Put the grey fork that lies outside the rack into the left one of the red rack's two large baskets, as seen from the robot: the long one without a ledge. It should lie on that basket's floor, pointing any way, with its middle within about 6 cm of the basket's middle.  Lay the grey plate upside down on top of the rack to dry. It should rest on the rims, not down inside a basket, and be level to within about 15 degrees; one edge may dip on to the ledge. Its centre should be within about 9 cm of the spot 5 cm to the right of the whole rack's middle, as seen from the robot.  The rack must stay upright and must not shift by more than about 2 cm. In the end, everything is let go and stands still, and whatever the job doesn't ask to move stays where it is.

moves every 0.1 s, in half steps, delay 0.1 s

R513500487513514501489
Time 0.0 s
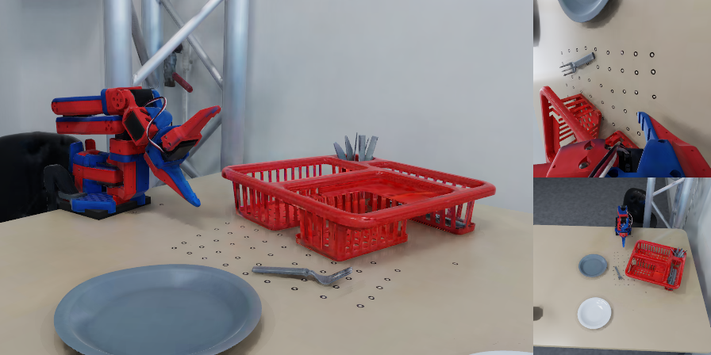C514 R484543393558572462441569541115

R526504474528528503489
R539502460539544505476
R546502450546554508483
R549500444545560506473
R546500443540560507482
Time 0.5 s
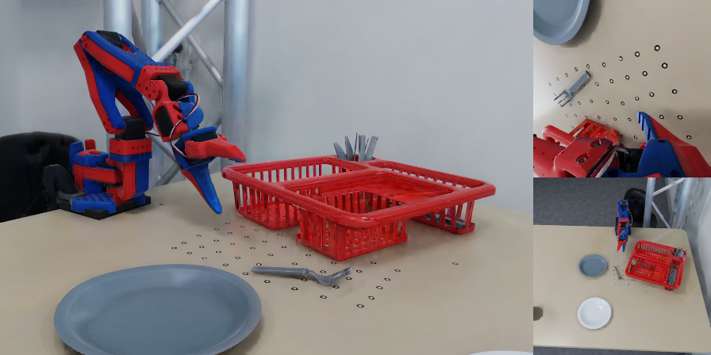C514 R493544385543585469458549576088

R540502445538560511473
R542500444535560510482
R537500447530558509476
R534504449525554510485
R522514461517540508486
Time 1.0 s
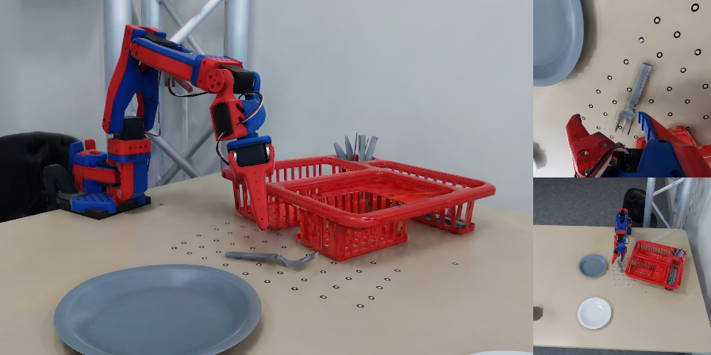C514 R503545372521596481502519598051

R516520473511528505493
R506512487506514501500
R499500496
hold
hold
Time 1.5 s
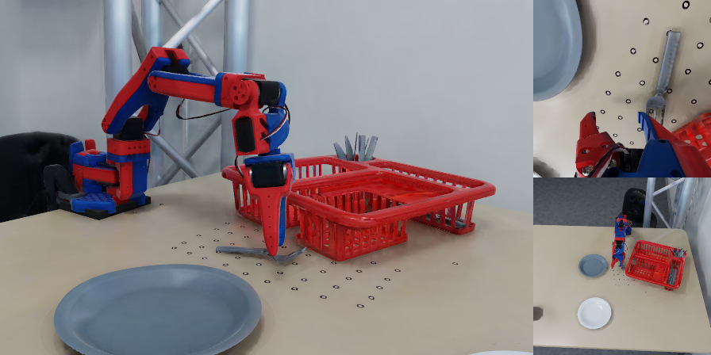C514 R506548367516598485517512598041

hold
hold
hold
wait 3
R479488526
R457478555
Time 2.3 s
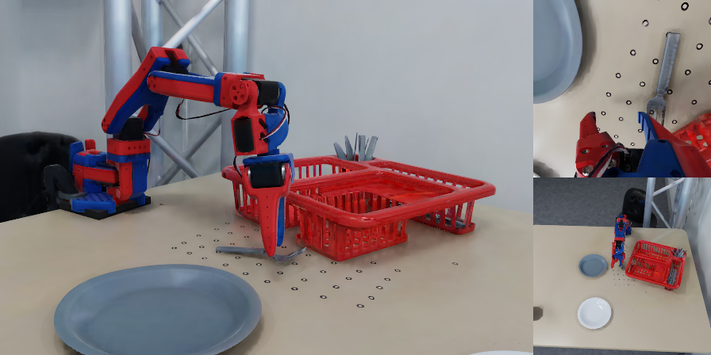C514 R505548368515598485518512598041

R451498563503498501500
R451524563505498504500
R471522540
R491508515
hold
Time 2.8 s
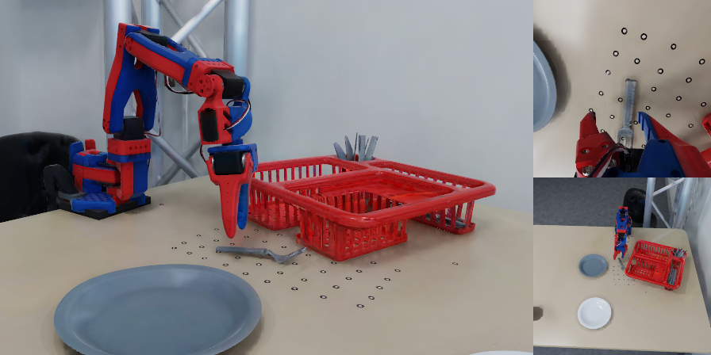C514 R495548378513598487519510598041

hold
hold
hold
hold
hold
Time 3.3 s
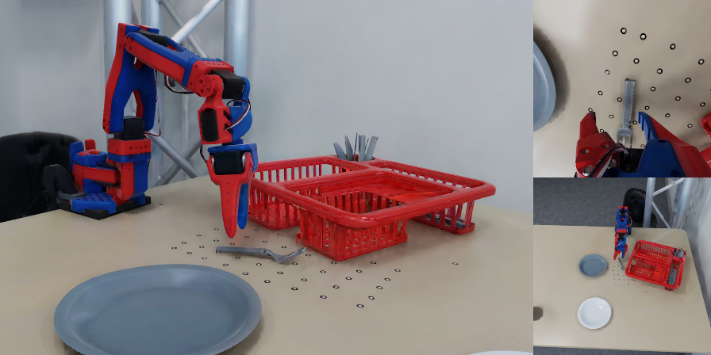C514 R495548378514598487519510598041

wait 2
R504514502498496497500
R507526503498494497500
R502522506
R499520503
R496524498
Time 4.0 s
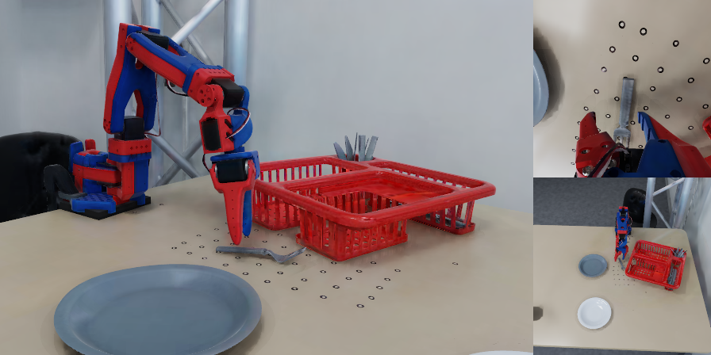C514 R497551379518597485517512598041

R496522498
R494516494501502502494
R493510490501506502494
R492512488501506502500
R493510486501506502500
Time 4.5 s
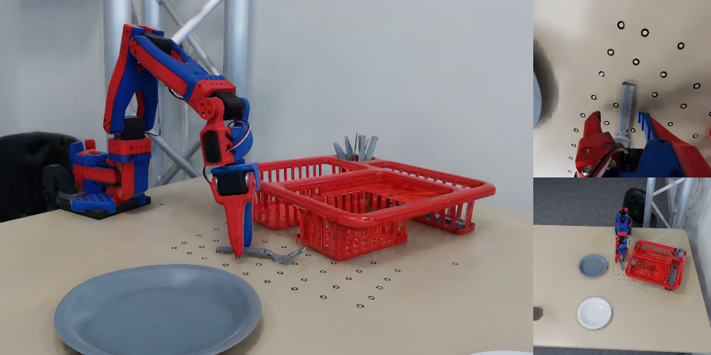C514 R497554378517597485518512598036

R495506489
R496506493
R497506495
R496506498
R496506498
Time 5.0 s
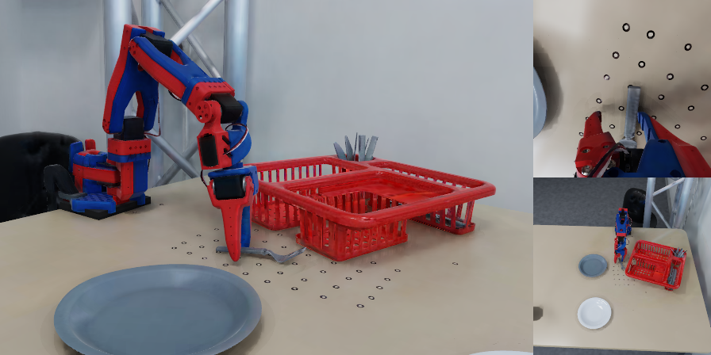C514 R496554377517597485520512597036

R496506498
R497506499
R496504501
R496504501
R497504499
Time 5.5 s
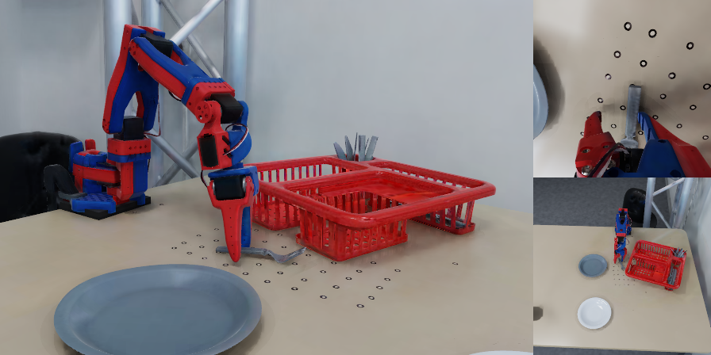C514 R497554376517597484520512597036

hold
hold
hold
R498502501501500502464
R498502501501500502464
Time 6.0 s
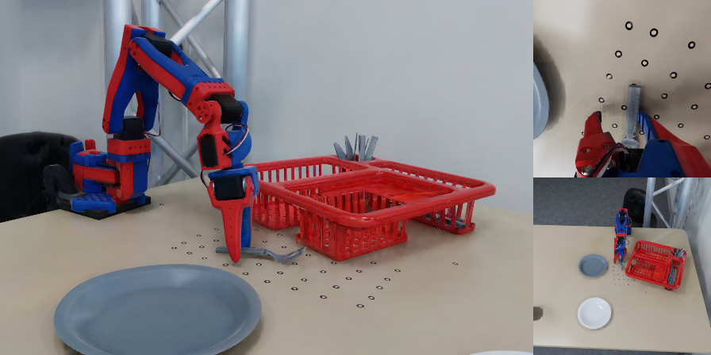C514 R497554376517597484521512597030

R500500500500500500476
R498500501500500500491
R498500501501500502491
R500500500501500502491
R487470492501508502491
R475440483501518502491
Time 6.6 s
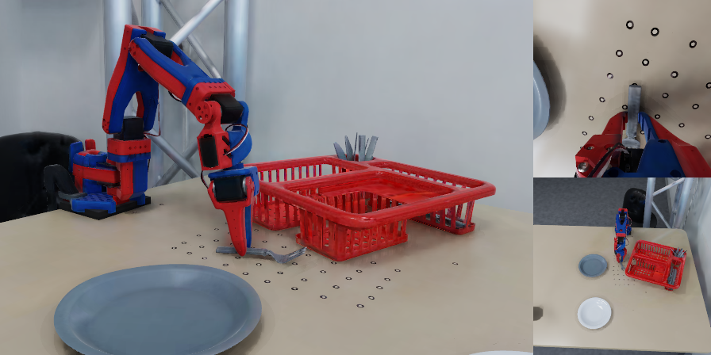C514 R496554376516598485522511597010

R486416485499512498491
R507402488493502493491
R510434493493498493491
R508470495493500493491
R503486498494500494491
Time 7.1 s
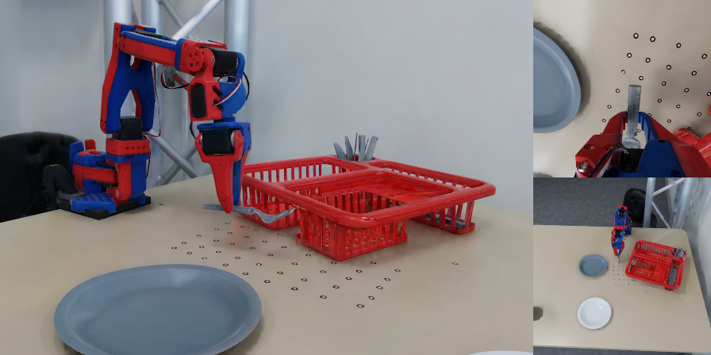C514 R492541374511599487527509596010

R503486498494500494491
R505484497494500494491
R503486498
R503490498
R502494499
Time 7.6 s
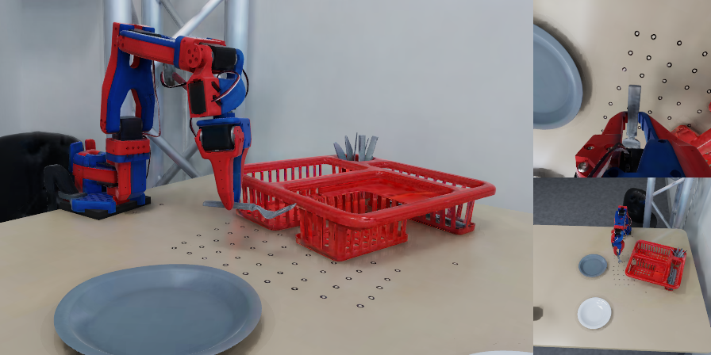C514 R493540374513598486527510596010

hold
hold
hold
hold
R517476515500486500491
R534452530498474501491
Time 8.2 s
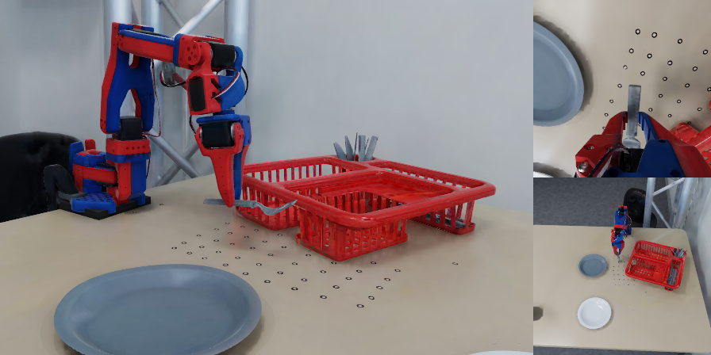C514 R493539374514598485527511596010

R559452557496454498491
R571464578497440499491
R564488594499436506491
R559504597498436504491
R547514603499438506491
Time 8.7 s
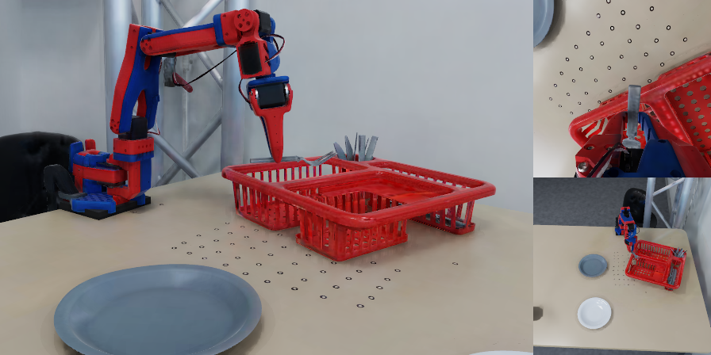C514 R507530392520597490484513598010

R537514603499440506491
R526524598499444506491
R516536593498448508491
R506560556499470510491
R499582520499490513491
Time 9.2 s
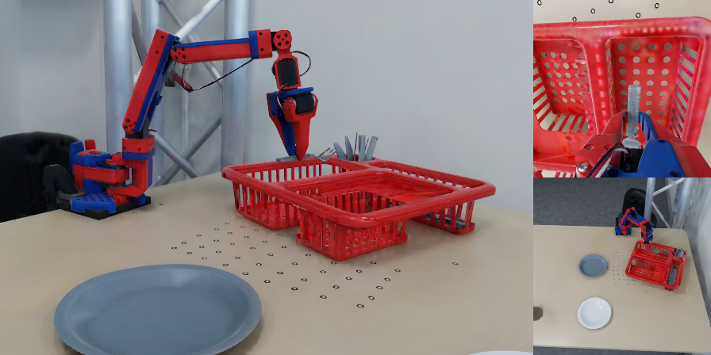C514 R515535416520598499440513579010

R495578503499496513491
R494564502500498507491
R496546501
R494536502
R497520502
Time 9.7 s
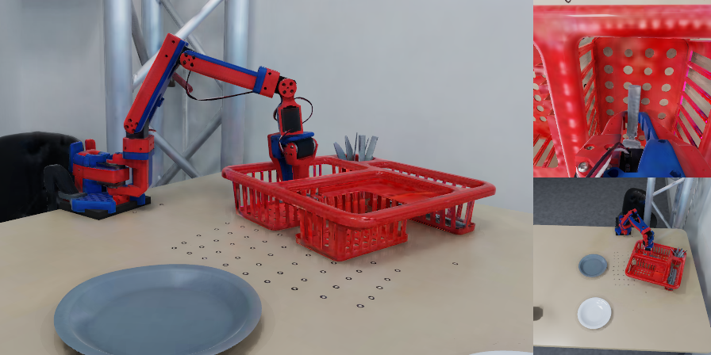C514 R515550417515599499438510578010

R497512502
R497506502
R497506502
R497506502
R497506502
R497506499
R498504501
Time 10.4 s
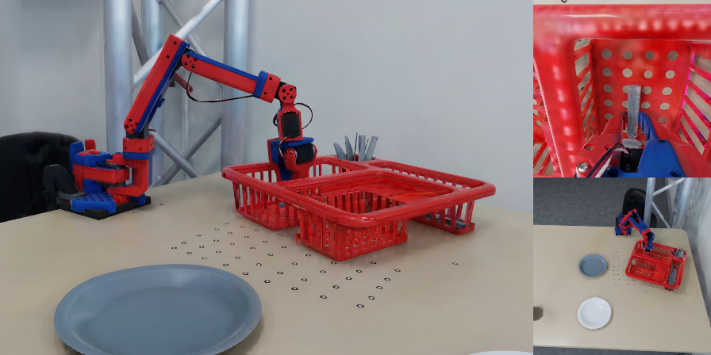C514 R515551417514599499438510578010

hold
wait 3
R500500500500500500514
R500500500500500500513
R500500500500500500510
hold
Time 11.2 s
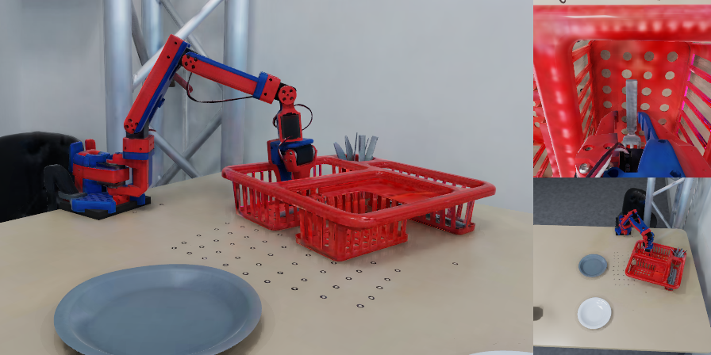C514 R515552417514599499438510578020

hold
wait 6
R499466503
R498430504499498498500
R505394489498502479500
R508380473499506465500
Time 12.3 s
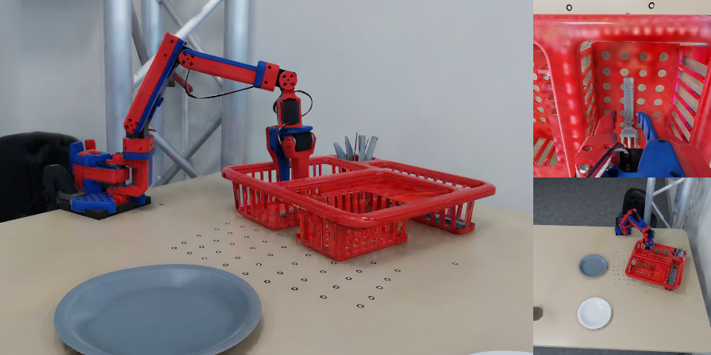C514 R514544417514599499437510577021

R499420426494518458500
R493464385488530453500
R470490371481534457505
R459492376476534460505
R445502380470536462506
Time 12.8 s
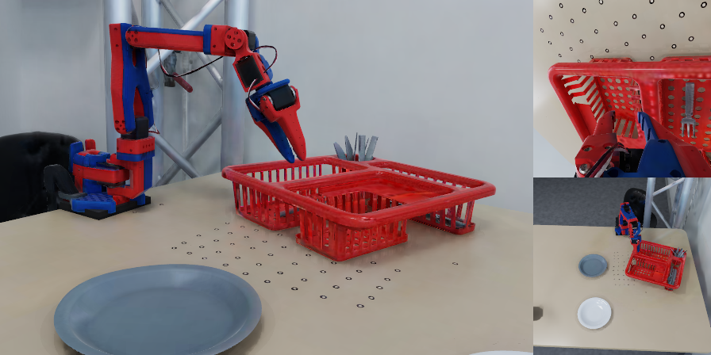C514 R512530394548586482462538584023

R437510386466538467500
R424526399464538474500
R417536406460538479500
R420548426464534485500
R425556441470530491500
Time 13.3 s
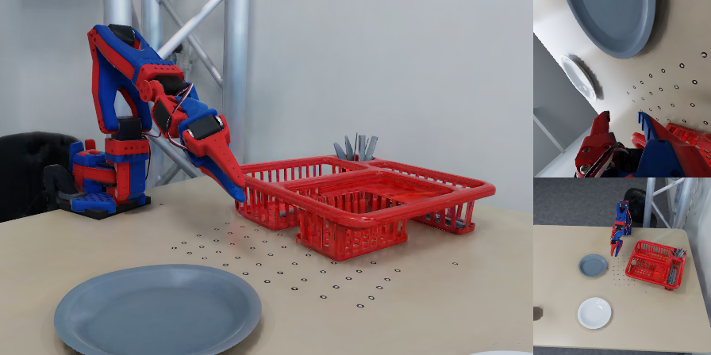C514 R495534366556556439503572570027

R455556472484516498500
R484548494498506501500
R497524499
R499506498
R502496496
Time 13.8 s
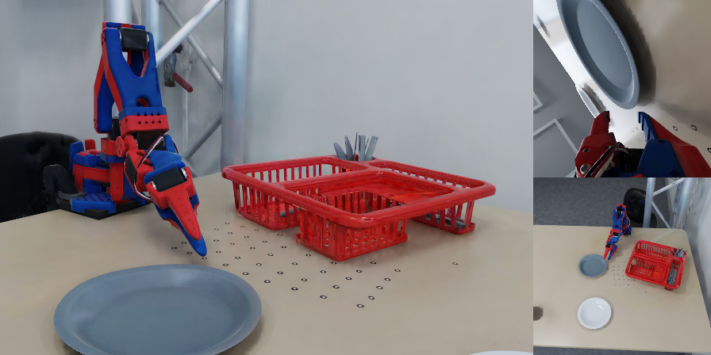C514 R487546361550550429511577563027

R502496496
R501496497
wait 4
R498516494
R498532489499504498500
R497524492
R497512485499504498500
R496512479499506498500
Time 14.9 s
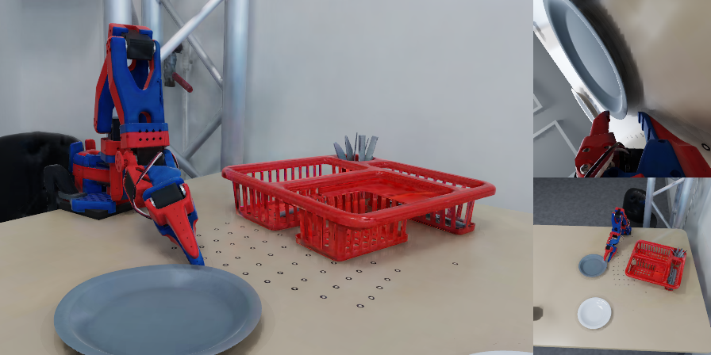C514 R487550360549550429512577562027

R496510483
R495506484500506500500
R495506484503506501500
R493506486503506501500
R494504487
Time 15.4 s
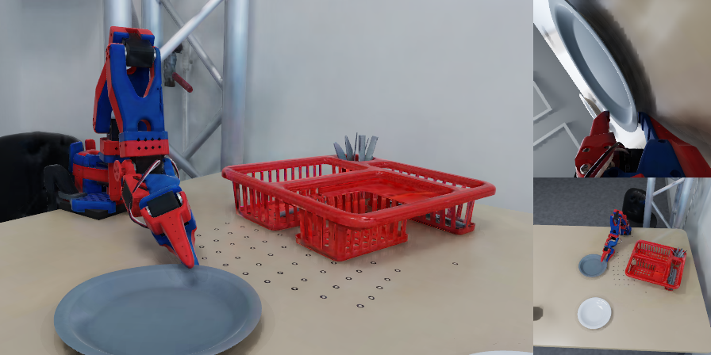C514 R486551355547547425516579559027

R496504486503504501496
R495502484503506501500
R494504487
R496504493503504501475
R498504497503502501475
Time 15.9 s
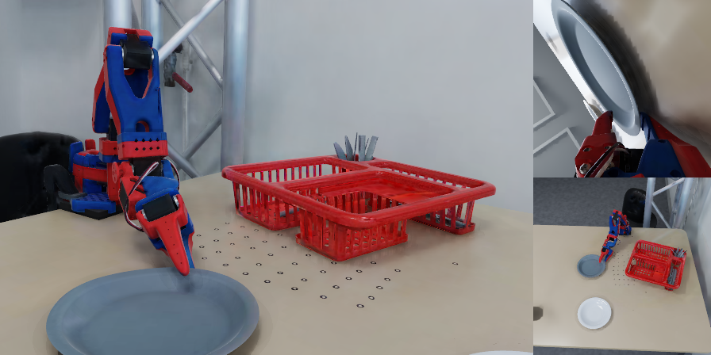C514 R485551352545547424517579559019

R497504499501502502486
R497504499
R497504499
R497504499
R497504499
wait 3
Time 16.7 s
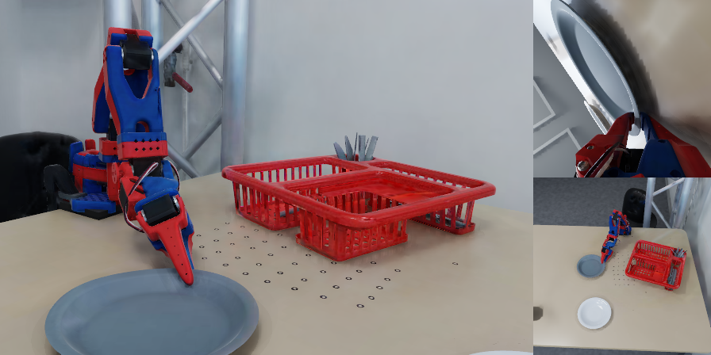C514 R485551352545547424518579559003

hold
R498472501496500498498
R499444503492500496498
R501426502487500492498
R503420498485500491498
R503424501486500493498
R503422501486498493498
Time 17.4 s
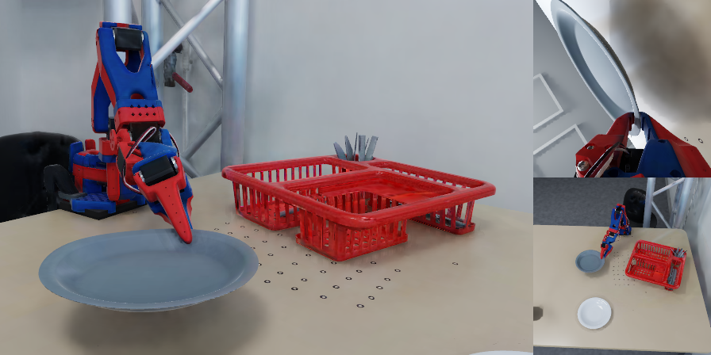C514 R485538352545543422520581555003

R503450501489500495498
R503476501492500496498
R503488501495500496498
R503488501
R503488501495500496498
R503488501493498497498
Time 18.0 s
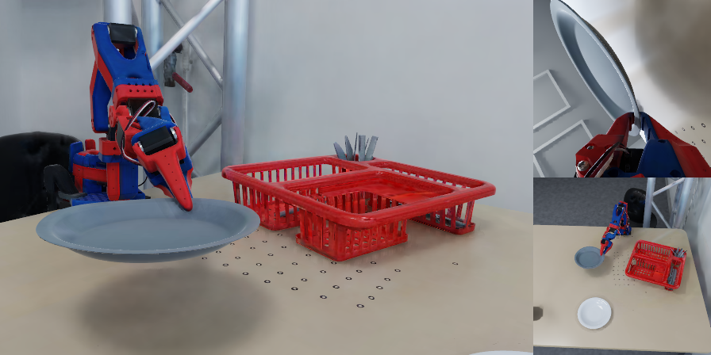C514 R485532352546540420521582553003

R503492501
R503496501
R502496499
hold
hold
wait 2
